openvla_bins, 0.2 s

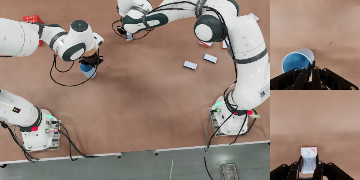R -36 -343 1337, 2 32 95, 100 -8 1, 35. L -233 -134 1191, -2 36 93, 100 -7 5, 6. Camera 1184, -1 -34 -94

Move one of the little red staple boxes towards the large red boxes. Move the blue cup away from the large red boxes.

125 128 130 129 128 126 0 131 132 129 128 128 128 0
